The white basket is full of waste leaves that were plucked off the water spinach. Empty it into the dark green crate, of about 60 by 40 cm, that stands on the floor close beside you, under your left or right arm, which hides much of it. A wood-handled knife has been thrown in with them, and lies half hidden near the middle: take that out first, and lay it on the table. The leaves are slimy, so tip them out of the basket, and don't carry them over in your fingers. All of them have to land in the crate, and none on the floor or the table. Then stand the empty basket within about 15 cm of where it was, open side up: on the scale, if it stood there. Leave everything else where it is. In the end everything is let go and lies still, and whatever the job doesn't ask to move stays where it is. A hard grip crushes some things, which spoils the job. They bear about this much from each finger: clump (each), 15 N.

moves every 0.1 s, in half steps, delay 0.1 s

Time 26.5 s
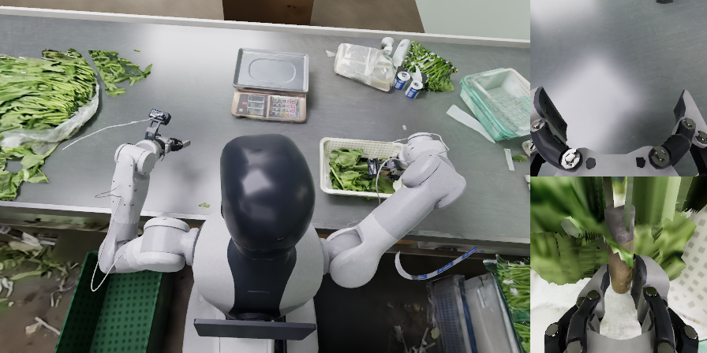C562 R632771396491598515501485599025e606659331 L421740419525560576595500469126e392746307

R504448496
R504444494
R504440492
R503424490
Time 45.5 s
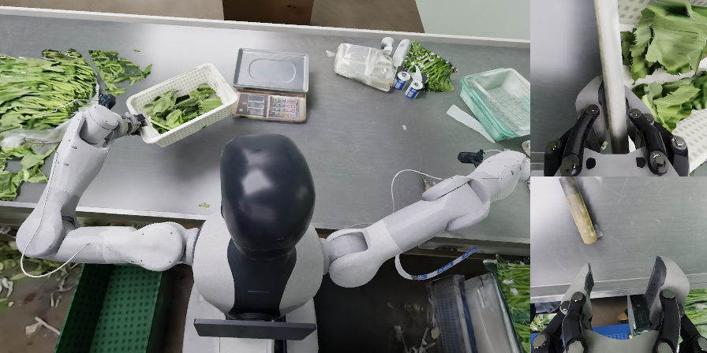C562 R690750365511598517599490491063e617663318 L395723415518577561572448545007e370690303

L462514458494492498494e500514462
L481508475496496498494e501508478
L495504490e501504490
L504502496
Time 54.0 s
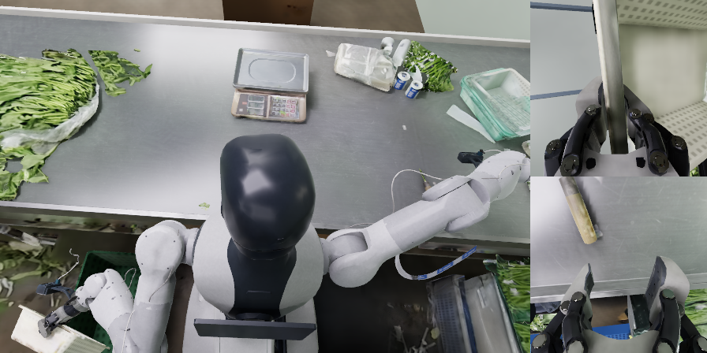C562 R690750365511598517599490491063e617663318 L324778254421533448516593534007e427727240

L494394528534508492494
L492390531534510494494
L496390530534510492494
L498390530532508494494
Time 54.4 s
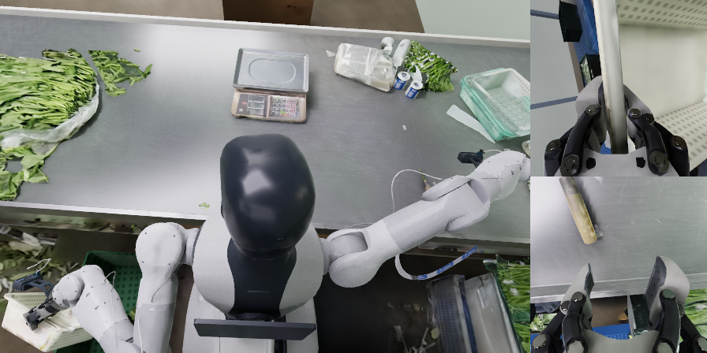C562 R690750365511598517599490491063e617663318 L324760260423553464528578556007e432718235

L498388530532510494494
L500390530534510494494
L502390528532508496494
L504396532532510494494e498464492
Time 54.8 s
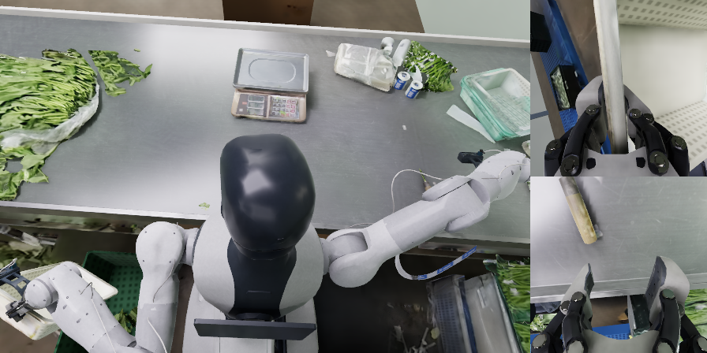C562 R690750365511598517599490491063e617663318 L325741267426565484537560571007e434712232

L510402535532512494494e500460492
L512406533530510496494
L516412535532510496494
L516414537534512496494
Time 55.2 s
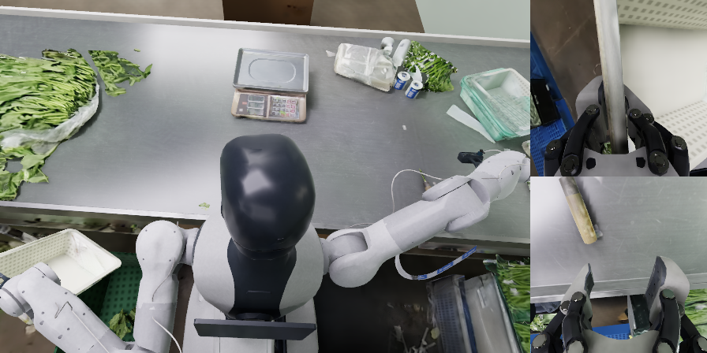C562 R690750365511598517599490491063e617663318 L328724275430571508547538580007e434706231

L521420547532512496494e504458494
L525428557530512496494e504452494
L527448557520510495494
L523464557516508497494
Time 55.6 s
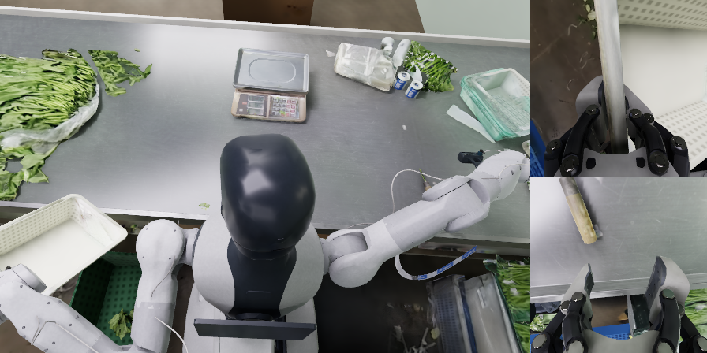C562 R690750365511598517599490491063e617663318 L333712285434570527555520581007e434701231

L526472563516510497494
L516482539510506497494e504472498
L516484541510506497494e506466498
L523482551510506495494
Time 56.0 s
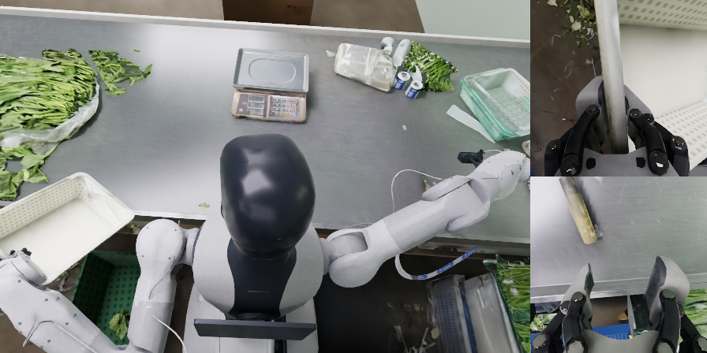C562 R690750365511598517599490491063e617663318 L337706296438568538560509580007e432698231

L530478564512510495494
L518484543508508498494
L518486543506506498494
L525482557508506498494e488476503
